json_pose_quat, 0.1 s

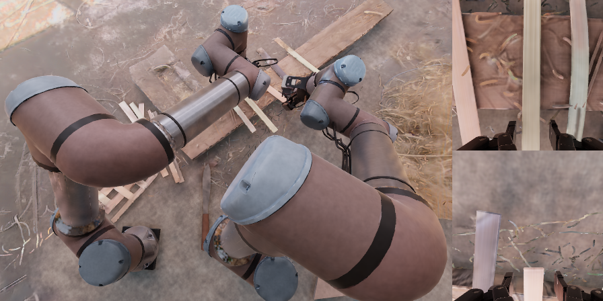R 589 -299 75, 22 27 -94, -77 63 0, 52. L 659 -80 69, 0 0 -100, -66 75 0, 43. Camera 178 -109 837, 24 5 -97, 7 -100 -4
{"right": {"position": [0.589, -0.299, 0.075], "rotation": [0.158, -0.421, 0.890, 0.074], "gripper": 0.052}, "left": {"position": [0.659, -0.080, 0.069], "rotation": [0.000, 0.355, -0.935, -0.001], "gripper": 0.043}}

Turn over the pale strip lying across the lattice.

{"right": {"position": [0.595, -0.292, 0.051], "rotation": [0.157, -0.422, 0.890, 0.075], "gripper": 0.051}, "left": {"position": [0.654, -0.073, 0.121], "rotation": [-0.001, 0.355, -0.935, 0.003]}}
